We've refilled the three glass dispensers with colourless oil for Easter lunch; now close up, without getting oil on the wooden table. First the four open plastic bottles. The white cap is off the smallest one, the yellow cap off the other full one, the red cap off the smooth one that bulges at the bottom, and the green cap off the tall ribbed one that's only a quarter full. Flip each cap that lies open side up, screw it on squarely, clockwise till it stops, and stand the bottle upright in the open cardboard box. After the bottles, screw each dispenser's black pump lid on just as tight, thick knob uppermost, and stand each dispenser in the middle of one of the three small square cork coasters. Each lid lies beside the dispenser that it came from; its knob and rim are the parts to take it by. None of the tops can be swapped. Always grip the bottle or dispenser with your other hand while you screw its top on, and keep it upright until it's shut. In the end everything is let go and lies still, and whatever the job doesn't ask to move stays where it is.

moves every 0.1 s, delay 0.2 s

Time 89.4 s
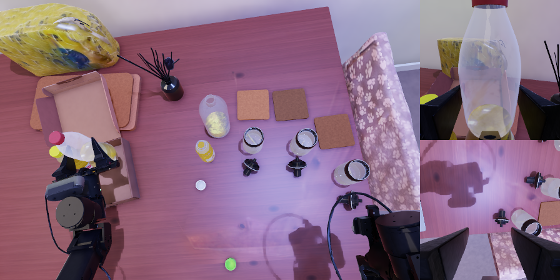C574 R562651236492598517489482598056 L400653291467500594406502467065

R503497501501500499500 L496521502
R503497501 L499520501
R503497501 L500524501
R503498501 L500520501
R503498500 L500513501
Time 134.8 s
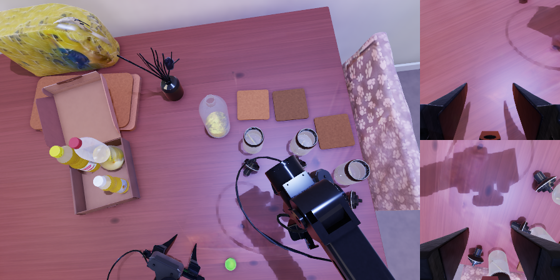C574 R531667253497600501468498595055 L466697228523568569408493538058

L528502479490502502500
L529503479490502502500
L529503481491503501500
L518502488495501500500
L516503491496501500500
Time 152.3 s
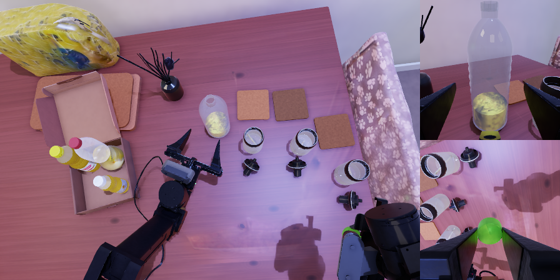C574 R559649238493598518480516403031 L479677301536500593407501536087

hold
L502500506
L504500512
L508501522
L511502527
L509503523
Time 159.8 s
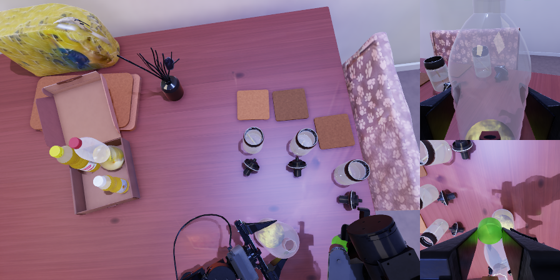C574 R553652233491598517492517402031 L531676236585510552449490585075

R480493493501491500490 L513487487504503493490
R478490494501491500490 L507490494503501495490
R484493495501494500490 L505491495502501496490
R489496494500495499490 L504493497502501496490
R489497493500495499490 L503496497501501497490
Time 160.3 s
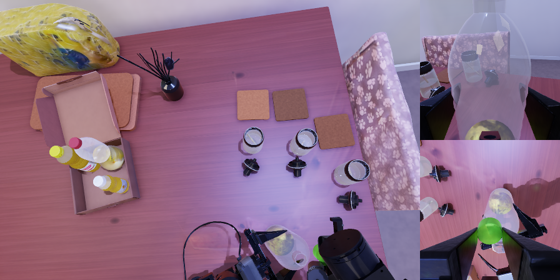C574 R543649229487598517508518402031 L537677230586506550451489586075

R491498495500496499490 L502496497501501497490
R493500496500497499490 L502497498
R494500496500497499490 L501497498
R493500496500497499490 L501498497
R496501499 L501498498
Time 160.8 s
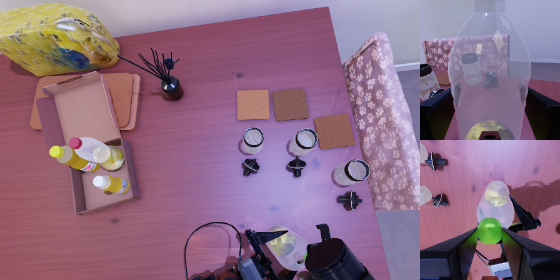C574 R540648226487598516515518403031 L537677230587503550451489586075

R496501499500499500490 L501497498
R495501498500498500490 L501497498
R494501497500497500490 L501498498
R495501498 L501498497
R495501499499498500490 L501498498
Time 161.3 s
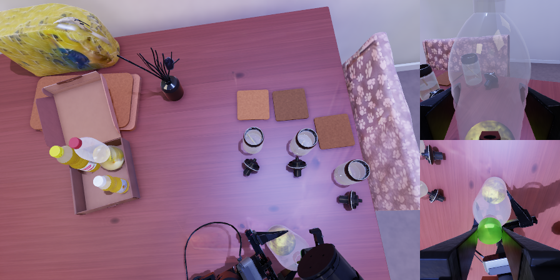C574 R538648224486598515519518403031 L537677230587502550451489586075

R497501500 L501498498
R498500500 L501498498
L501498498
L501498498
L500498499
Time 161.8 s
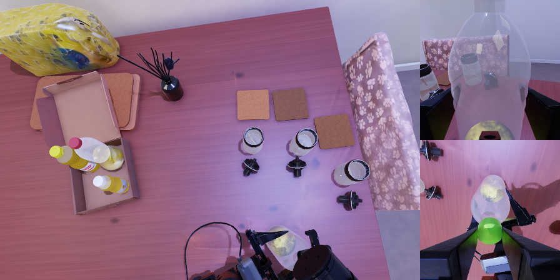C574 R536649223486598514520517404031 L537677230587503550451489586075

hold
hold
hold
hold
R499503500500500498490
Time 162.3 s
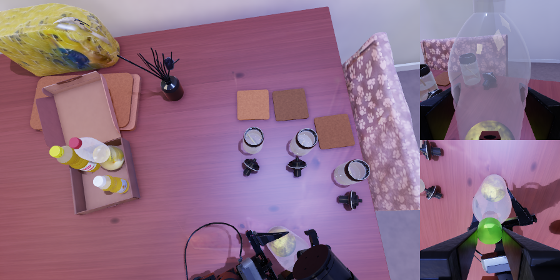C574 R536648223486598514521517404031 L537677230587503549452489587075

R497507500499500497490
R498511501499501497490
R500512503499502497490
R499509502
R500506501498501499490 L500499502
R500506501
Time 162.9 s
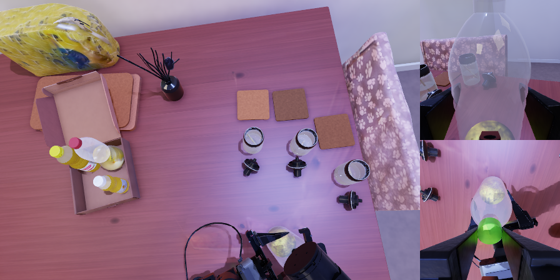C574 R535652224489599513522515404031 L537677229587503549452489587075

R499507501
R499507500498512500490
R500508500496524502490
R500508500495532503490
R500508499493534503490
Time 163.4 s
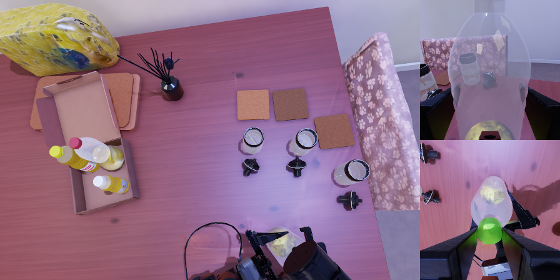C574 R535652224489598514514515402031 L537677230587503549452490587075

R500508499493534502490
R500508499493534503490
R500507499494534503490
R500507499494534503490
R500507499494534503490
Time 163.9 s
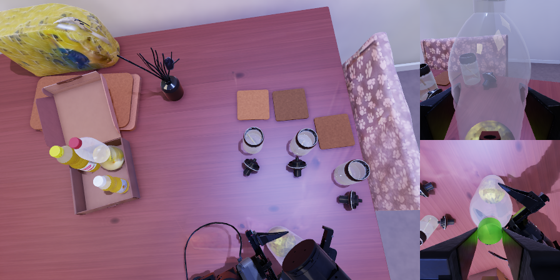C574 R535653224489599513459508409031 L537677230587503549451490587075

R500507500495534504490
R500507500495534504490
R499507500494535503490
R499508500494535503490
R500507500494535503490
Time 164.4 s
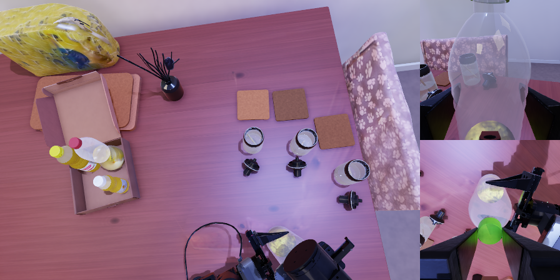C574 R535653224489599513423500436031 L537677230587503549452490587075

R500506500494535503490
R499506500494535503490
R499506500494536503490
R499507501494536504490
R499508501494536504490
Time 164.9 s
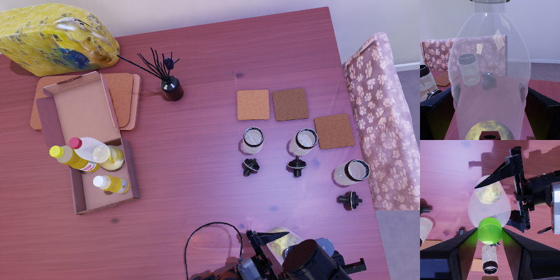C574 R535653224490599513401492486031 L537677230587503548452489587075

R499508501494536504490
R500500500500500500490
R500500500500500500490
hold
R500501499499503500490
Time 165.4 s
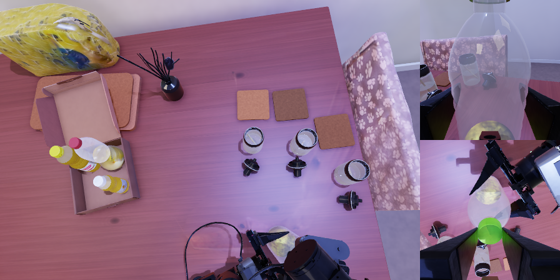C574 R535653225490599513402488514031 L537677230587503549452489587075

hold
hold
R500501500499510501490
R500501500498517502490
R500501500497522503490
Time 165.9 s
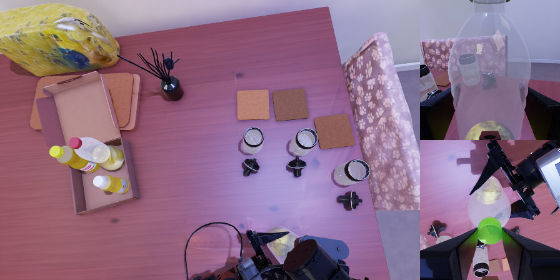C574 R535653225490599513402488515031 L538677230587503549452489587075

R500501500497524504490
R500500500500500500490 L499500502
R500500500500500500490 L498499503
L499499502
L500500500
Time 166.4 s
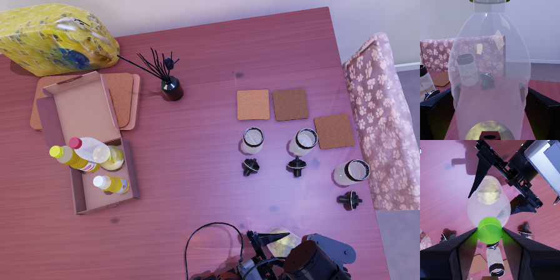C574 R535653224491599513406487532031 L538677229588503548452489587075

hold
R500500499500501500540
R500500499500501500540
R501498500500500500540
R503497502502500499520 L501500497
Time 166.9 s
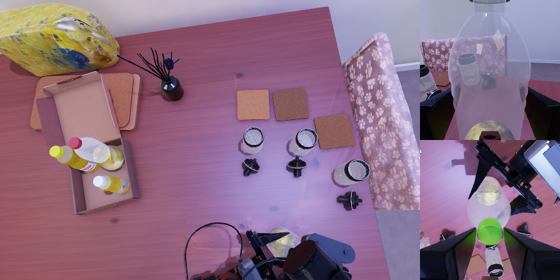C574 R535653224490599512406487532046 L537677230587503549451489587075

R503493502502500500506 L502499497
R503490502 L501499497
R506493513503498500500 L501496498497501498490
R509499523503496499500 L501493499495501496490
R509504526504495498500 L497490499494500495490
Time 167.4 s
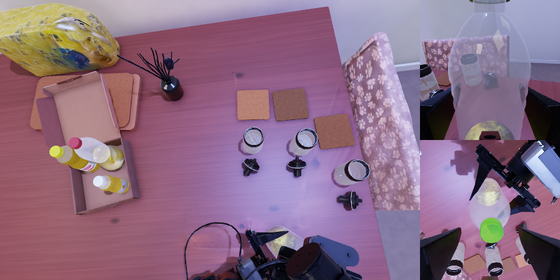C574 R535651224489599512407485532076 L537676230587502550451490586075

R506506524504495498500 L493487499494499494490
R504507521503496498500 L479486500495495496490
R504508520502496498500 L469487502497492498490
R504506516502497498500 L470489504498492499490
R504506515502497499500 L469492507499492500490
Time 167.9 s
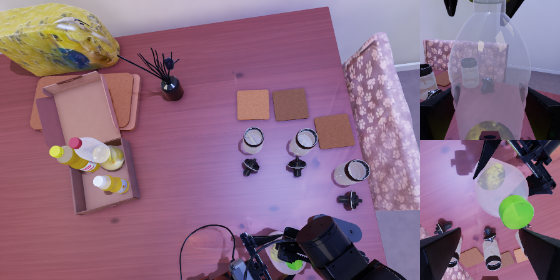C574 R538653233489598514405486529076 L532671229586500551449500586075

R503507514502497499500 L466494508499491500490
R503508515502497499500 L463493509500490501490
R501505511502497499500 L475495507500493501490
R502505511502497499500 L476497509500494501490
R502507513502497498500 L470498511500493501490
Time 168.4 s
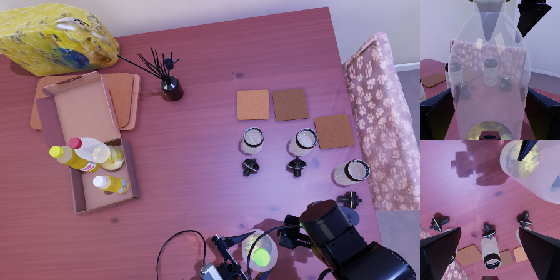C574 R539656239490598514404486526076 L517666231578499562438502578075

R503509515502498498500 L464496513500491501490
R502506511502498499500 L476497509500494501490
R503505511502498499500 L476499509500494501490
R503507513502498498500 L470500510500494501490
R503509515502497498500 L464497512500492501490
